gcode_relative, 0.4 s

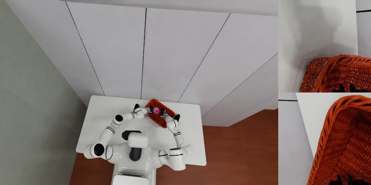R 460 -209 74, 61 20 -77, -79 22 -57, 17. L 474 -127 75, 45 -40 -80, 81 -21 56, 17. Camera -91 -12 1444, 48 2 -88, 7 -100 1

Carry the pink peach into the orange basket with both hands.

T1 G91 G1 X0.3 Y0.0 Z0.4 A0.0 B0.0 C0.0 S15.6
T2 G91 G1 X0.2 Y0.0 Z-0.5 A0.0 B0.0 C-0.1 S15.8
